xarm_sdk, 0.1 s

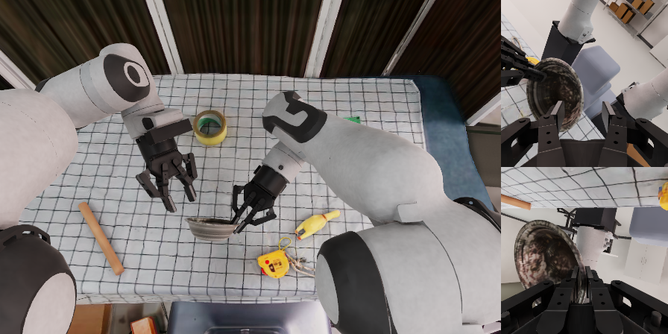R 394 21 146, -80 56 -23, -52 -83 -22, 7. L 424 142 230, -76 -38 -53, -64 62 46, 45. Camera 222 -25 866, 41 3 -91, 5 -100 -1
right.set_servo_cartesian([393.6, 20.9, 146.2, -136.0, 71.5, 10.4])
right.set_gripper_position(74)
left.set_servo_cartesian([424.4, 142.5, 230.0, 139.0, -45.2, -102.4])
left.set_gripper_position(449)

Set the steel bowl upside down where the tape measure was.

right.set_servo_cartesian([381.9, 11.0, 150.5, -140.2, 77.1, 9.8])
right.set_gripper_position(4)
left.set_servo_cartesian([425.8, 139.2, 230.7, 138.8, -46.9, -102.3])
left.set_gripper_position(450)
